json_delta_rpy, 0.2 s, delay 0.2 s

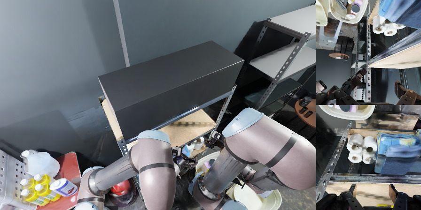R 453 -336 41, 62 36 -70, -50 87 1, 68. L 349 -191 82, 69 -65 -31, 69 73 0, 87. Camera -80 -4 989, 66 1 -75, -1 -100 -2

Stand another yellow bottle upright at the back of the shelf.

{"right": {"position": {"x": 6.8, "y": -15.0, "z": -19.0}, "rotation": {"roll": -2.7, "pitch": 1.0, "yaw": 3.2}}, "left": {"grip": 1.00}}
